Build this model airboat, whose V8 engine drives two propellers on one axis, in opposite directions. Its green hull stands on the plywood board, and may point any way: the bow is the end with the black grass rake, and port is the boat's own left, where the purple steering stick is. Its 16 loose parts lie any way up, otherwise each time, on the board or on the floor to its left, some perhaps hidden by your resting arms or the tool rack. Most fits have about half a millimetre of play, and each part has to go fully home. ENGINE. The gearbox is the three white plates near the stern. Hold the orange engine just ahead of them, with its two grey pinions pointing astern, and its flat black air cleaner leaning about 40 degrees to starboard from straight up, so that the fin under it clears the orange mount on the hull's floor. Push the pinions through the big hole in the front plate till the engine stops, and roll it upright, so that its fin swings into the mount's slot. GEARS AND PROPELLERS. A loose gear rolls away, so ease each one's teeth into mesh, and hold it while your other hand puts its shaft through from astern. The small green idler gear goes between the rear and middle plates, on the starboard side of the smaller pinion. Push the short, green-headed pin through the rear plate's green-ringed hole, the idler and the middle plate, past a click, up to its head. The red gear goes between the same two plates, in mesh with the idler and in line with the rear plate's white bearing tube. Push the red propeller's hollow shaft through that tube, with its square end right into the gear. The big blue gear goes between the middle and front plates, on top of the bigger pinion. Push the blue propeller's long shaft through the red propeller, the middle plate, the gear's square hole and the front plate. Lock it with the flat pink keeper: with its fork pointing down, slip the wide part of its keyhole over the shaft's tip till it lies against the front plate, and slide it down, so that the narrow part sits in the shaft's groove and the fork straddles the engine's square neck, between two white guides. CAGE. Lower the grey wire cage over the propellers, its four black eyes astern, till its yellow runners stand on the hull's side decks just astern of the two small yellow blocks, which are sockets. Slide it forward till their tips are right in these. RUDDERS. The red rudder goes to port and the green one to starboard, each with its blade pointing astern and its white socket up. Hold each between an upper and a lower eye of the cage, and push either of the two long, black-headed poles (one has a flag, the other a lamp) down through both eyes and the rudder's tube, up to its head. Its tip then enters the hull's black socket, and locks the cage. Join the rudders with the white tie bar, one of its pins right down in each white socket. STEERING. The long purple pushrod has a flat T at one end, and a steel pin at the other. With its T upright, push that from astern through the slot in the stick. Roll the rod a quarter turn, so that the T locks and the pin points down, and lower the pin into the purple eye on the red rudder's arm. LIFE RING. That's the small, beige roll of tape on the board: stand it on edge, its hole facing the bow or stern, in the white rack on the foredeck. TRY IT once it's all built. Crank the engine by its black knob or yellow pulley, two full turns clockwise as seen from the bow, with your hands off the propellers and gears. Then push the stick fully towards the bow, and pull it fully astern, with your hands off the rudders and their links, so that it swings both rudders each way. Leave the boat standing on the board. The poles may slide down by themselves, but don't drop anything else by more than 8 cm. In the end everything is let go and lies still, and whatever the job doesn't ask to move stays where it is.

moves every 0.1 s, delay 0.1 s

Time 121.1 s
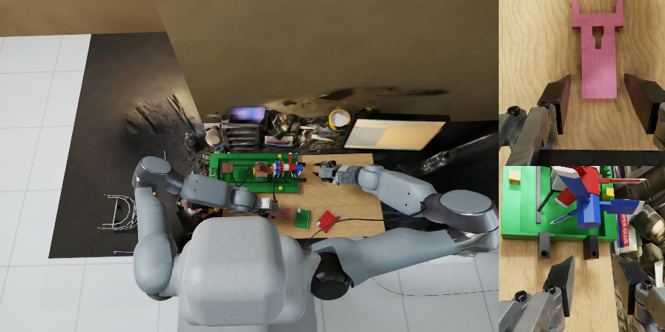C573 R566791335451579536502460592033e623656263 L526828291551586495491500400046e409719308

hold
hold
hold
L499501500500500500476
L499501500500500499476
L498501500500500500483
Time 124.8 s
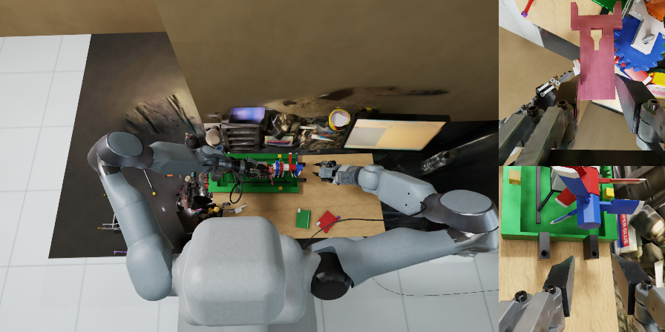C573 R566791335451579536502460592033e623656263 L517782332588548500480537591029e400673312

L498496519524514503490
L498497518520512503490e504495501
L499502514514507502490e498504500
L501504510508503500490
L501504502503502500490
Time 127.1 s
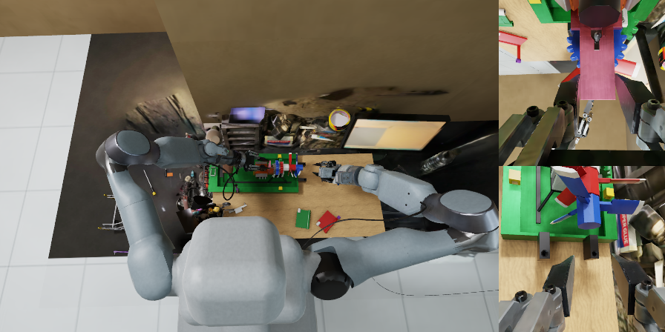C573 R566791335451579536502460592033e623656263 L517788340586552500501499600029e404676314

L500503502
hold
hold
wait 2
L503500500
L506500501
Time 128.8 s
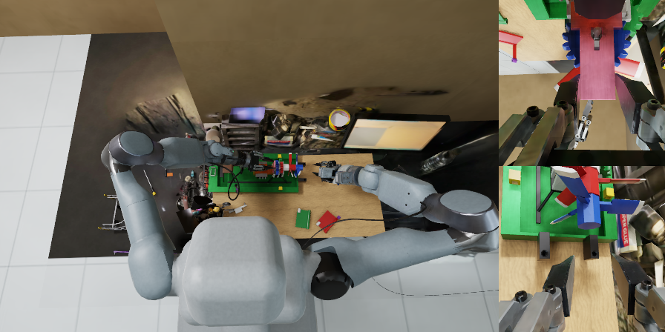C573 R566791335451579536502460592033e623656263 L522788341586552500500499600029e405680315

hold
L500503500
L500505500
L500506500
L500505500
L499505500
L499506499e497510499
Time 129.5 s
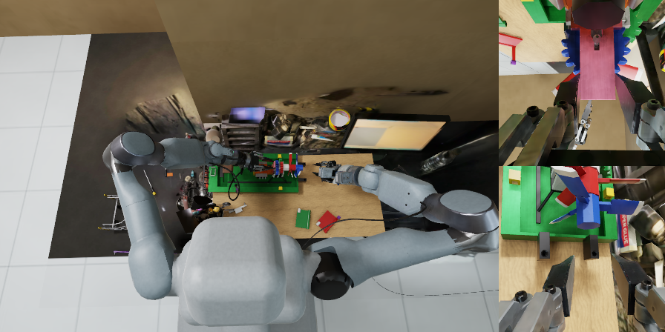C573 R566791335451579536502460592033e623656263 L522790341586552500500499600029e406681315

L500505500e496509499
L500503500
hold
L500502500
hold
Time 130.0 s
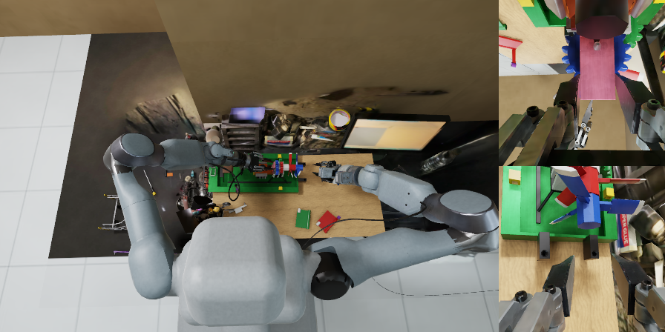C573 R566791335451579536502460592033e623656263 L522792341586552500500499600029e405683314

hold
L500500500
hold
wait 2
L500500500500500500514
L500500500500500500508
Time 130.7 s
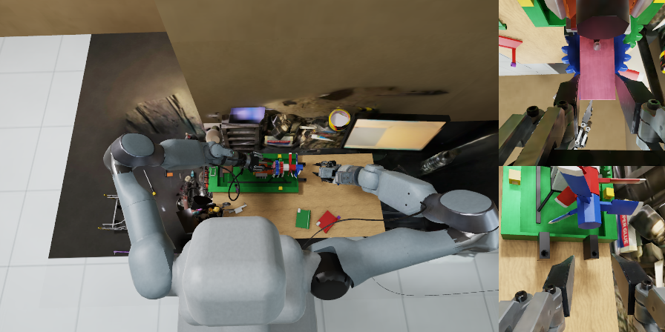C573 R566791335451579536502460592033e623656263 L522792341586552500500499600030e405683314

L500501500500500500505
hold
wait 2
R502500500500501501500 L492495499
R503500499 L484491499
R505500499499502502500 L469486498497495501500
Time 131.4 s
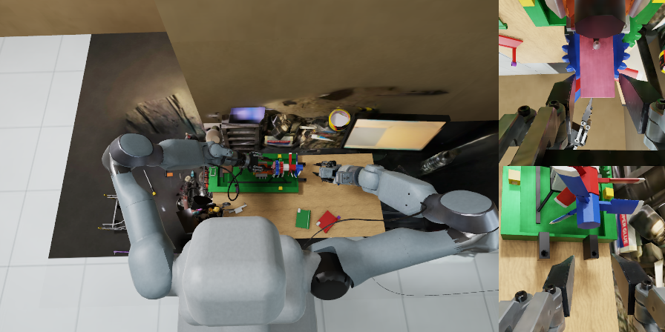C573 R566791335451579536503460592033e623657263 L520791341586551501500499600037e402682313

R505499499498502503500 L458485494493490501500
R507500499498502503500 L447486491486479502500e445487463
R508500499498503503500 L442488489480471502500e439490451
R509500498497504504500 L441488485479468500500
R510499498496503505500 L440490485480468500500
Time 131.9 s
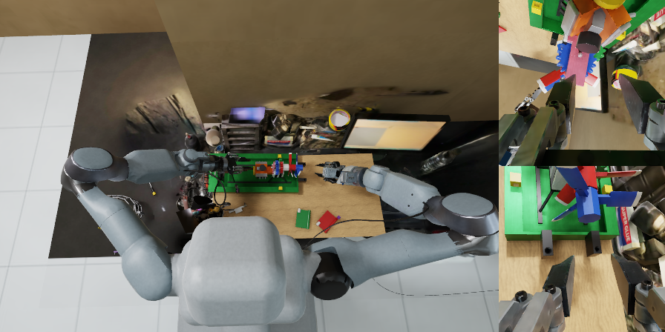C573 R569791334448577535509464593033e624658261 L493785340580557519464521591037e379676296

R513499497496504505500 L437499482479469501500
R515500497496505506500 L436504482479469501500e458506431
R515501496496505507500 L436511482480471503500e465512431
R517500498496505506500 L438514483481472503500
R517500496495506507500e508514484 L441517485483473504500
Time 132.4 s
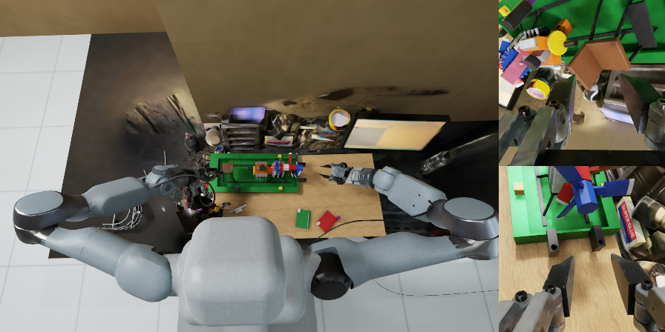C573 R575790332441573534520472594033e625660258 L458789332560572536421544543037e357677264

R517500497495506507500e509517480 L440521484484473505500
R516499499496506507500 L441523482485474505500e491514456
R516497500496505507500 L442524482486474505500e494514461
R516499498496505507500 L442527481487473506500
R516500498496505506500e506518482 L441529481487473507500
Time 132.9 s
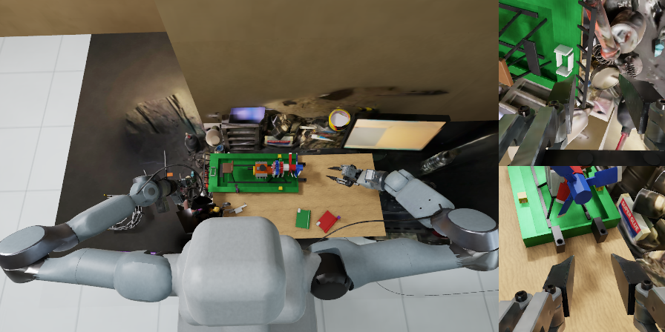C573 R582790330435568534532484594033e628667252 L426801323533587536409540486037e352682243

R514500498496505505500e506519480 L440532479488473507500
R512498501497505505500 L439533478489472508500
R511498500498504504500 L440535474488471508500
R511499499498503504500 L442535474489471508500
R509500498498503504500e502513490 L442535473490471508500e501506513
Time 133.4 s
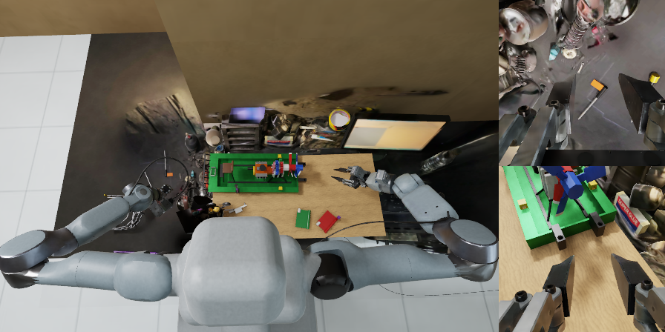C573 R587789329431564534540494592033e630673246 L395817312503596526427520435037e352683241

R509500500498503503500 L442536470490471508500e501509514
R507499500498502503500 L442536470491469508500
R506499501499502502500 L442535471493468508500
R505499502499502502500 L448530475496470508500
R504499500 L453526477497473507500
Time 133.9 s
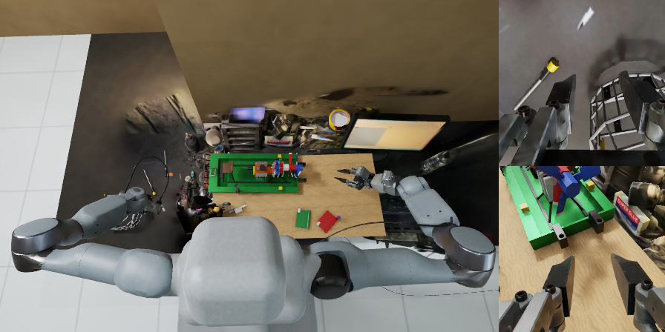C573 R591790328429561535543499590033e631678242 L368834298481598506473501404037e353687250

R504499501500502502500 L468517485499481504500
R503498501 L476511492500488503500e501508500
R502500499 L489505497500494502500
L496501499
L500500501
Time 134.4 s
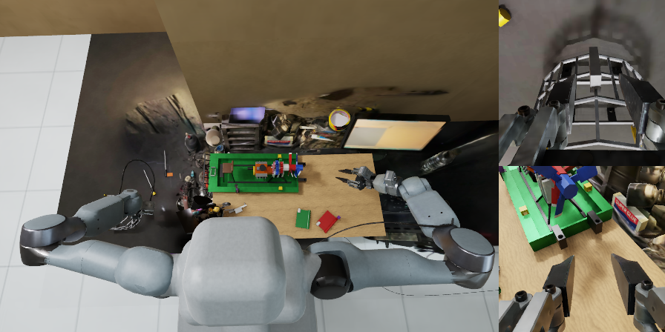C573 R592789328428560536545501589033e631679242 L355841292475597499499498400037e354690253

hold
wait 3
L499507500
L498514501
L494523500
L491529500
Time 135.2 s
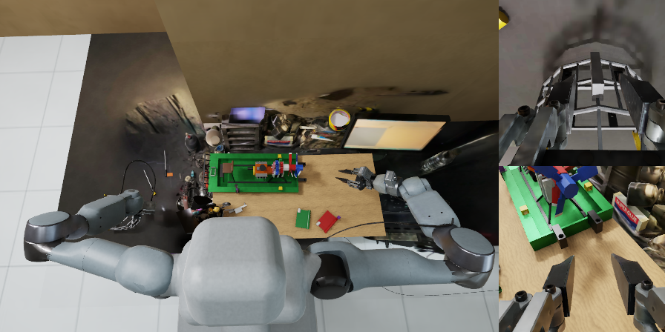C573 R592789328428560536545501589033e631679242 L356845293475597499499498400037e355692256

L491523498
L492514499
L495506500
L498502501
hold
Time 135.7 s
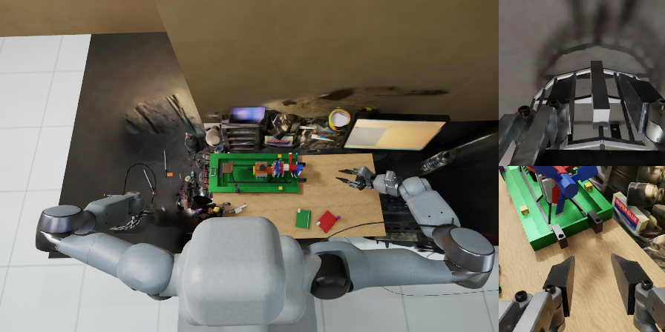C573 R592789328428560536545501589033e631679242 L353853292474597498499498400037e357697261

hold
L500500501500500499462
L500500501500500499462
L499500501500500500474
L500500500500500501491
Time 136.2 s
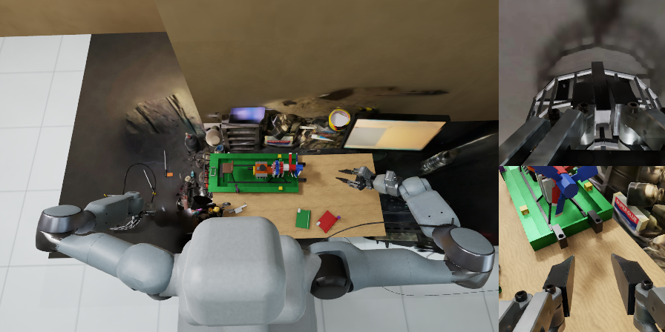C573 R592789328428560536545501589033e631679242 L353853292475597498499498400010e357697261

L500500500500500501490
L501500500500500500490
hold
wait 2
L500492500
L500483500
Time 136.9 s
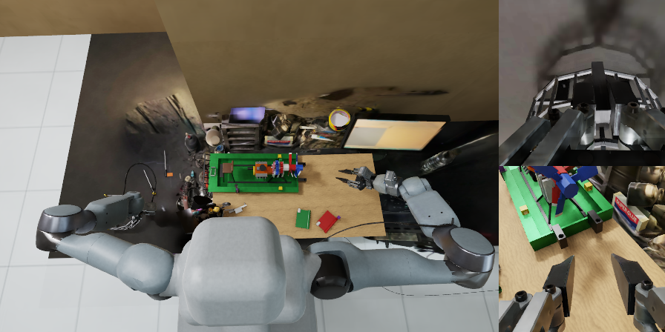C573 R592789328428560536545501589033e631679242 L353853292475597498499498400010e356696260

L502470502500500499490
L505462503500500498490
L513450512501500493490
L521441519501500489490
L518450522502500491490
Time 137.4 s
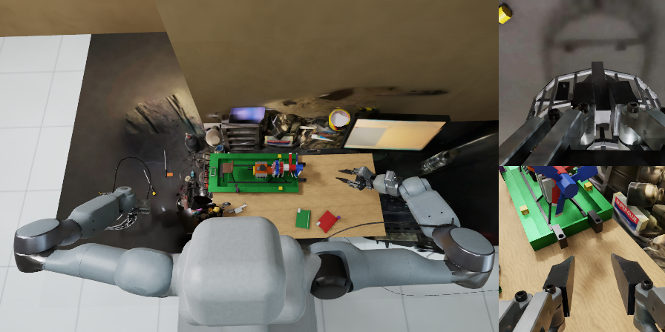C573 R592789328428560536545501589033e631679242 L355834293481598496499496400010e353688247

L516463520503500493490
L513473512501500494490
L510476511501500495490
L509478512501500495490
L509478510501500495490
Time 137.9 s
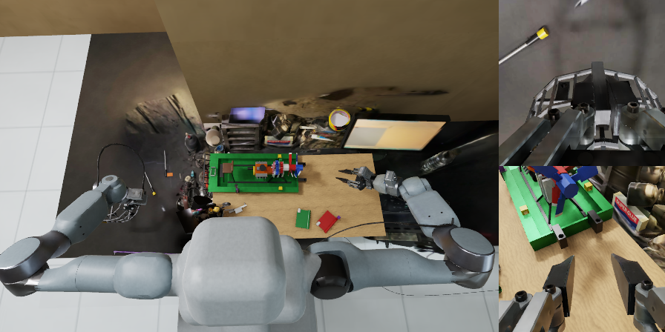C573 R592789328428560536545501589033e631679242 L362817299492600498499497400010e351684235

L508480510501500495490
L508482509501500496490
L506483509501500497490
L507484508500501496490
L504491505
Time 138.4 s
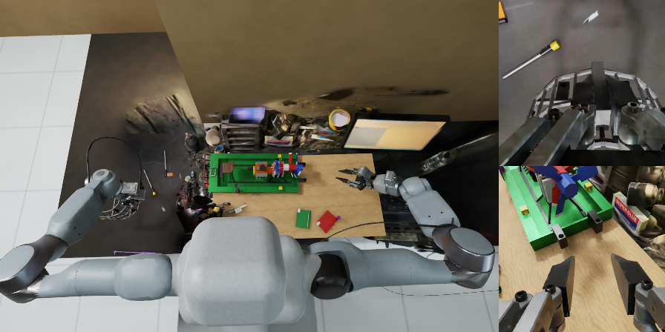C573 R592789328428560536545501589033e631679242 L366808303500600498499498400010e351684231

L499497503
hold
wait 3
L502493503501500499490
L504488506501500498490
L510475512501500494490
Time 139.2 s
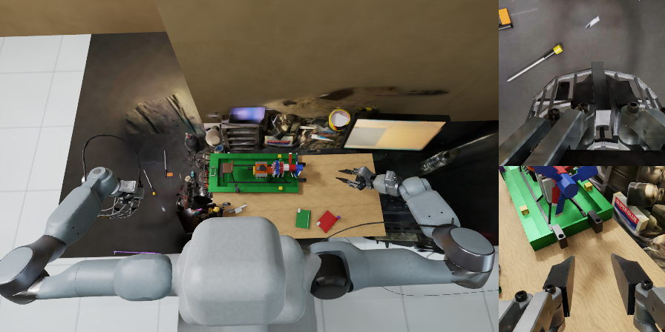C573 R592789328428560536545501589033e631679242 L367805304503600498498498400010e351685230

L515464515501500492490
L518449522502499489490
L525440525501500486490
L521446526502500488490
L519456522502500490490
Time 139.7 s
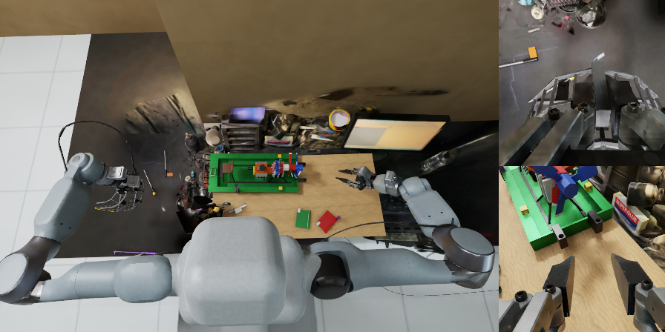C573 R592789328428560536545501589033e631679242 L377783312522597497498498400010e352685228

L517468515501500492490
L515474513501500494490
L516478510500500494490
L516478510501500494490
L527471514501500491490
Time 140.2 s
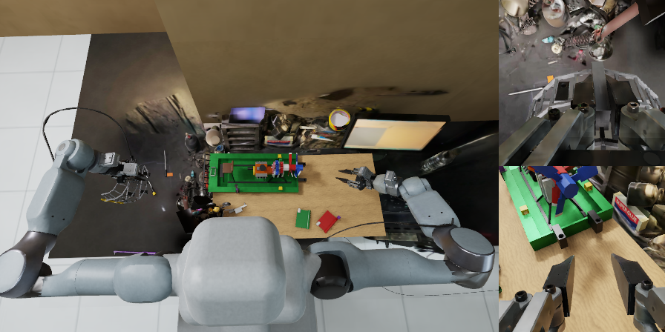C573 R592789328428560536545501589033e631679242 L387768318536593498498499400010e351684232

L538463518500500488490
L548460521501500486490
L553461521501500484490
L557464520501500484490
L558465520501500485490
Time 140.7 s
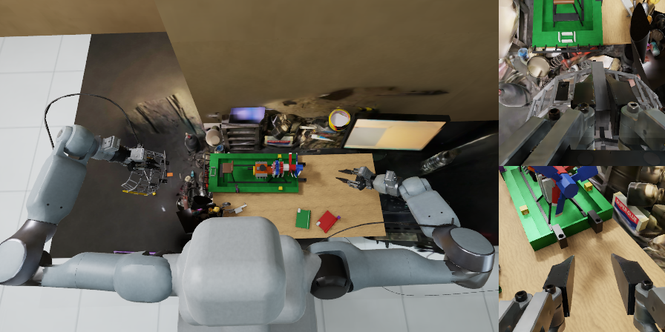C573 R592789328428560536545501589033e631679242 L410749327558581499499499400010e352682240

L561468517501500485490e502504522
L563471515500501485490e503506523
L566477512500501486490
L568481511500500488490
L570487506500501489490
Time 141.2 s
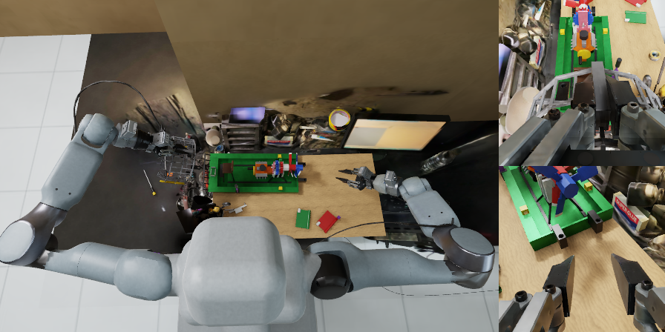C573 R592789328428560536545501589033e631679242 L442734335578563500500500400010e353683252

L571492504500502490490
L572498501500501492490
L572501499500501493490e511515533
L573502497499502493490e515520536
L574501498499501492490
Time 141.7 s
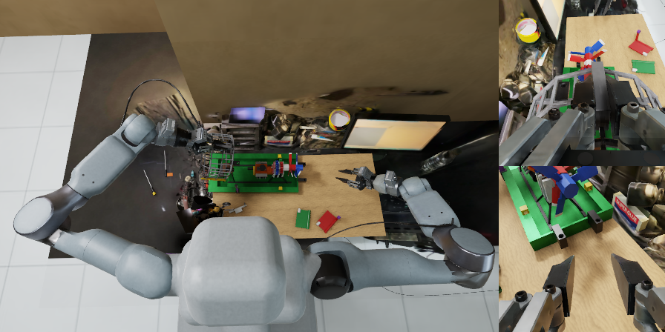C573 R592789328428560536545501589033e631679242 L479731338587550500500501400010e359686268

L573501499500501492490
L572501499500501493490
L572501499500501493490
L572501499500501492490e535533539
L571502501499500492490e540538536
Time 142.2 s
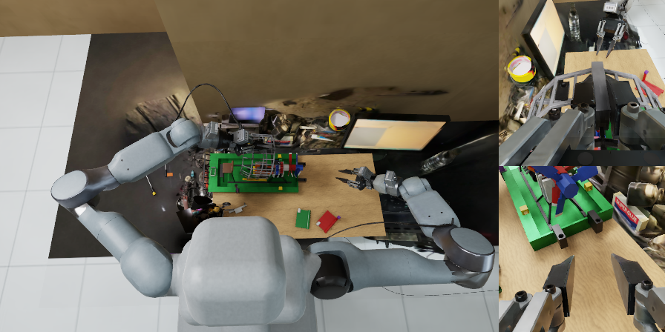C573 R592789328428560536545501589033e631679242 L516732338592538500499501400010e372695289

L571502502499500492490
L569509502500500493490
L566516503500500493490
L542532502499500496490e536535511
L520543501e522534499
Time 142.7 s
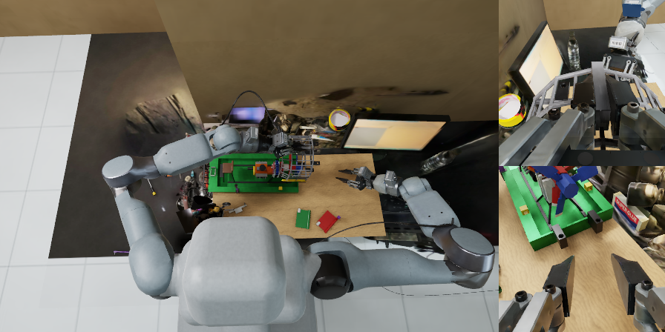C573 R592789328428560536545501589033e631679242 L551737338596526499499502400010e394711304

L506537503
L503525499
L501512500
L501504499
L502499498
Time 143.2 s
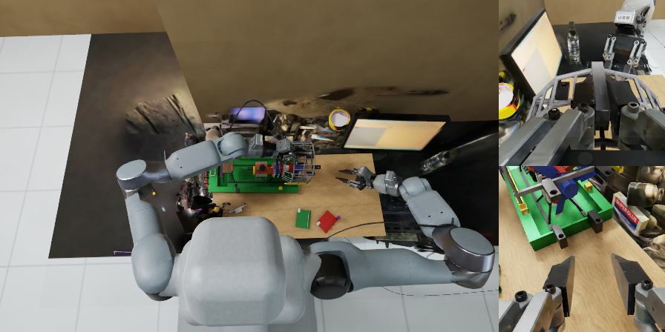C573 R592789328428560536545501589033e631679242 L553751339596526500500501400010e399720303

L502498498
L502498498
L501499499
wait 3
L500507499
L500514499
L500524500
L499529501499500500490
L499531501
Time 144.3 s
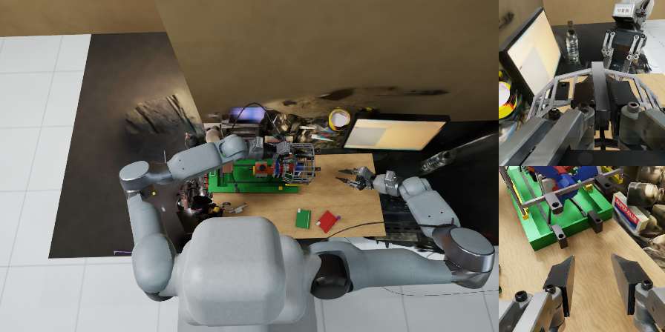C573 R592789328428560536545501589033e631679242 L554756339597525499499501400010e400723302

L499532501
L499530501e507517493
L499531501e507518492
L499525502
L499520502
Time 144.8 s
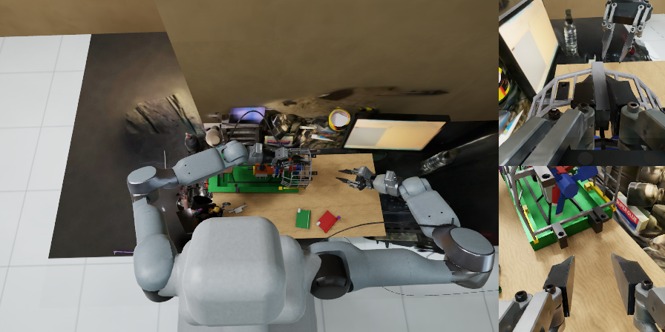C573 R592789328428560536545501589033e631679242 L554771338597525499499500400010e403729300

L499512501
L499506501
hold
hold
hold
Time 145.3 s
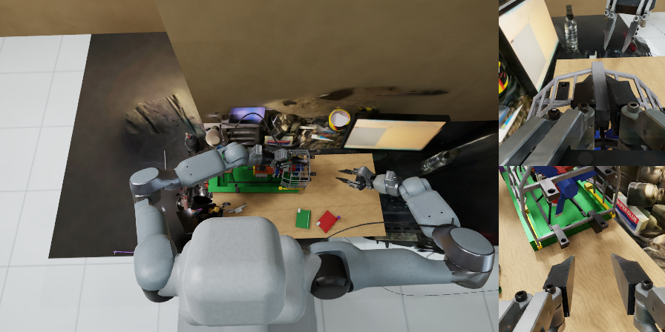C573 R592789328428560536545501589033e631679242 L554775339597525499499500400010e404731299

hold
L499501501
L499501501
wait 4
L497500501
L494500501
L494500501
L495500500
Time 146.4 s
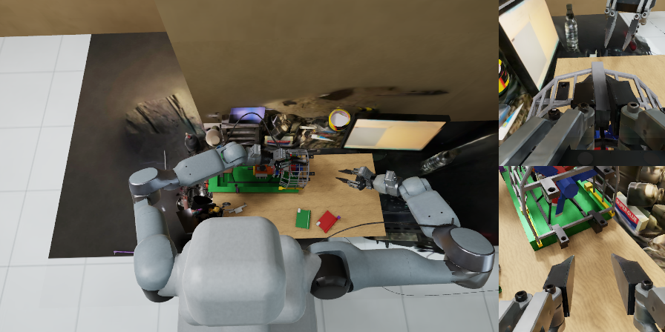C573 R592789328428560536545501589033e631679242 L552775339597525499499500400010e404731299

L494499499
L495500500
L495499500
L494499500
L495499500
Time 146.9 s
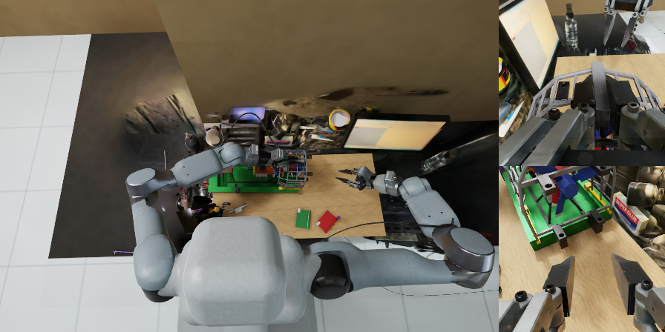C573 R592789328428560536545501589033e631679242 L550775339597525499499500400010e402730298

L497499500
L497499500
L497499500
L497499500
L497499500
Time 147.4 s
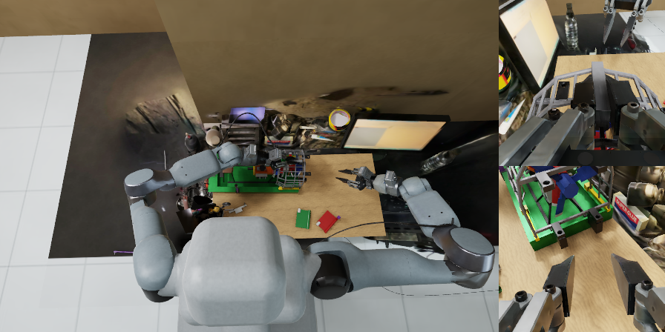C573 R592789328428560536545501589033e631679242 L548775339597525499499500400010e400730297

L497499500
hold
hold
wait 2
L500500500500500499514
L500500500500500499508
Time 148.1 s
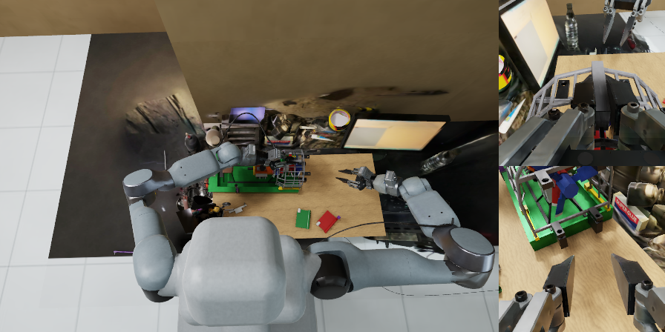C573 R592789328428560536545501589033e631679242 L548775339597525499499500400010e400730297

L500501501500500499506
L500502500
hold
hold
hold
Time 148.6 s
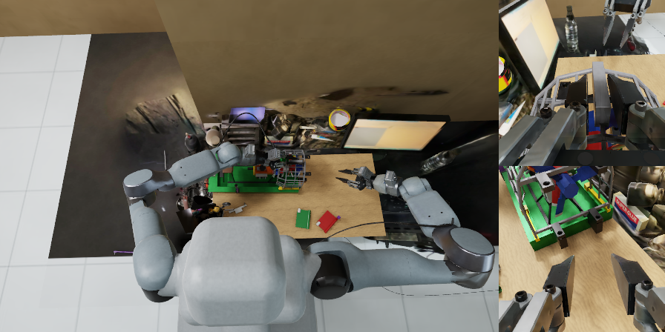C573 R592789328428560536545501589033e631679242 L548774339597524499499500400017e400730297

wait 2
R497503496501496498540 L498499500
R494506491503491495540 L497498501
R486508486505484492535 L496498501
R481511481507478489516 L496497500
R476512479509474487506 L495497500
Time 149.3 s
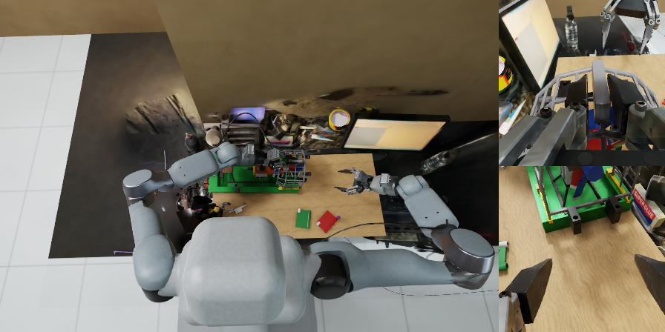C573 R590794322430566525528493596076e631680241 L547774339597524499499500400017e399730297

R474514475509471485500 L494497500
R472515473509469485500 L493496501
R470515472509468485500 L493496501
R469515472509468484500 L492496500
R467515472510468484500 L492496500
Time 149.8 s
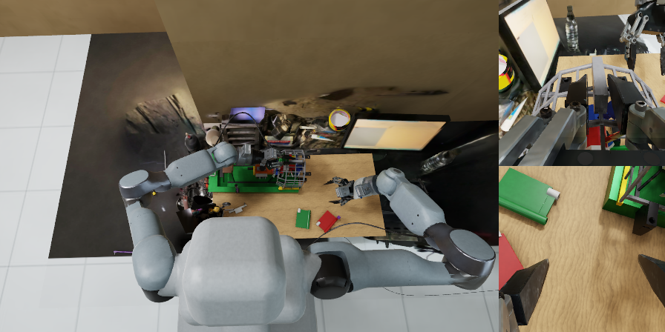C573 R581804308447585501468479593079e631682240 L544774339597524499499500400017e397729296

R466515471510467485500 L492496500
R466515469509467485500 L493496500
R465515471509468485500 L493496500
R465516470509467485500 L494496501
R467514473508470487500 L495497501
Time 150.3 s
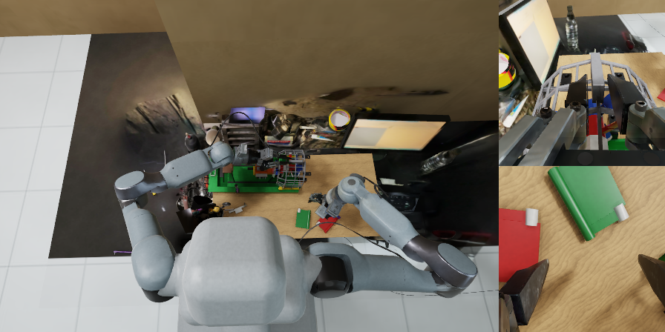C573 R570814293482598494416488553079e629700233 L540773339597524499499500400017e394728294

R469512474507474489500 L496497500
R476508481505481492500 L496497500
R481505484502487496500 L496497500
R491502494502493498500e498505504 L498498501
R494500497e501499505
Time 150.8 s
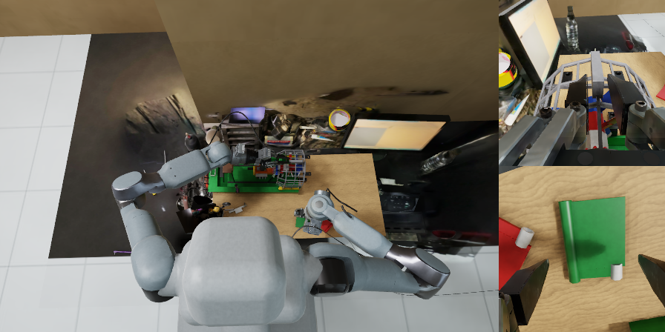C573 R560819284500600499402500519079e624716230 L538772339597524499499500400017e392727294

hold
hold
hold
hold
hold
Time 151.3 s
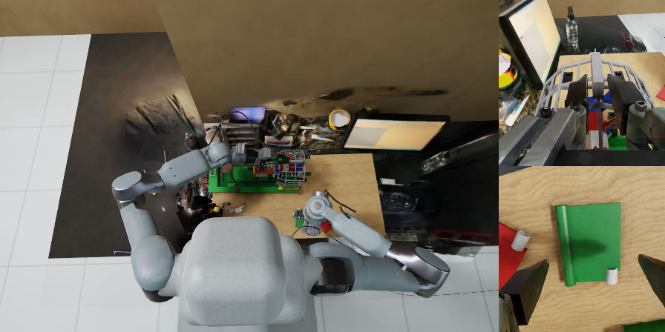C573 R559819283500600500402500518079e624716231 L538772339597524499499500400017e392727294

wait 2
R501507500
R501514500500500498500
R501522498
R500525499e495511502
R502520499e498504505
R502513499
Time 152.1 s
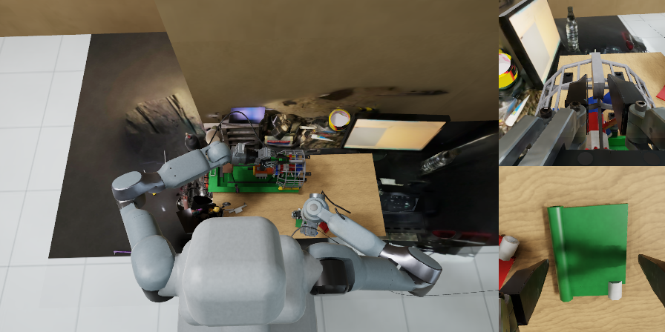C573 R559827284502600500402502518079e622721231 L538772339597524499499500400017e392727294

R500506500
R500503500
R500502500
R500502499
R500502499
R500502499
R500502499
R500502499
R500500499500500500470
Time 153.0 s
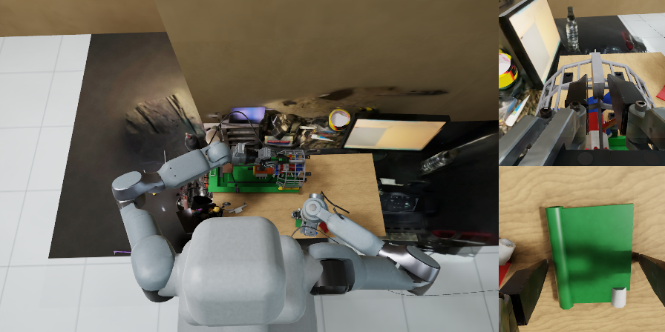C573 R559829284502600500402502518079e622722231 L538772339597524499499500400017e392727294

R500499499499500500470
R503500499499500500479
R503501499500500500486
R503501499500501499486
R503501499500501499486
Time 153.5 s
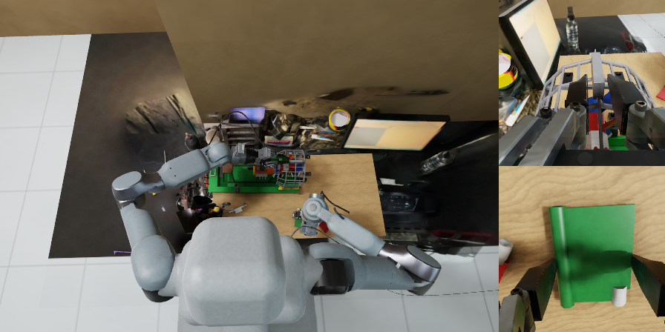C573 R559829284501600500402501518064e622721231 L538772340597524499499501400017e392727294

R502501499
hold
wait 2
L498492500500499500500
L496484500
L480485495500493498500
